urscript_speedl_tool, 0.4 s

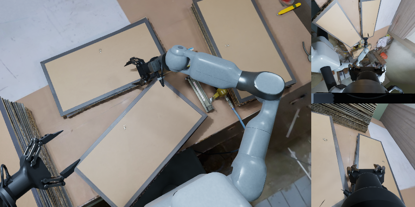R -122 1255 441, -69 72 1, -38 -38 84, 89. L -215 720 62, 59 52 62, -39 -49 78, 89. Camera 1363, 0 97 23, 100 0 0

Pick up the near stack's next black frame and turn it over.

speedl(in_tool([0.067, -0.016, -0.137, -0.11, 0.07, -0.10]), a=5) # right
rq_move(1) # right
speedl(in_tool([0.000, 0.000, 0.000, 0.00, 0.00, 0.00]), a=5) # left
rq_move(0) # left
